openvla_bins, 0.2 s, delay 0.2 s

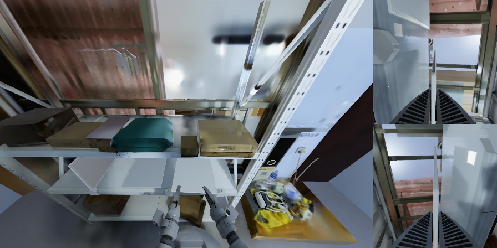R 122 437 699, -38 -39 84, -1 91 42, 9. L -49 434 701, 18 -42 89, 1 -91 -42, 8. Base. Camera 838, 1 -84 -54

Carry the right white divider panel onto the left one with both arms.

119 126 130 128 128 127 0 119 126 130 128 128 128 0 128 128 128
